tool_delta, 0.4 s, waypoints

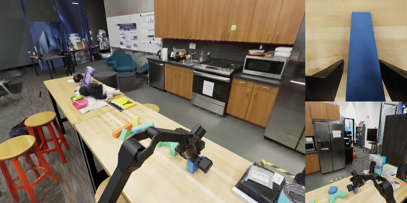R 195 633 595, 33 90 28, 63 0 -77, 53. Camera 665, -1 43 90, 100 3 0

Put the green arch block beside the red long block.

R515499437500500500501
